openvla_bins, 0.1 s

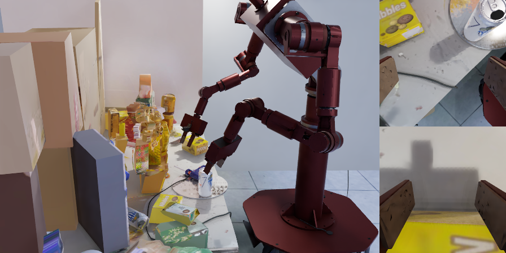R -21 84 2315, -39 92 0, -63 -27 73, 51. L 91 155 1711, -33 76 56, 64 -26 72, 74. Camera 934, 0 -94 -34

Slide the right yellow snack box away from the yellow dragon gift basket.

135 126 134 128 128 128 174 128 128 128 128 128 128 253
